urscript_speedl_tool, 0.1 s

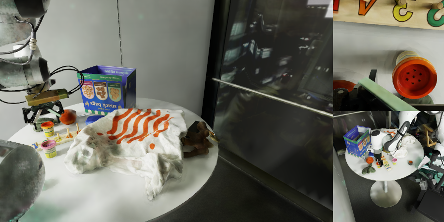R -514 455 752, 0 100 0, -73 0 -68, 87. Camera 499, 1 44 90, 100 -3 0

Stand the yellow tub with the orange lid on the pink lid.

speedl(in_tool([0.000, 0.000, 0.000, 0.00, 0.00, 0.00]), a=5)
rq_move(1)
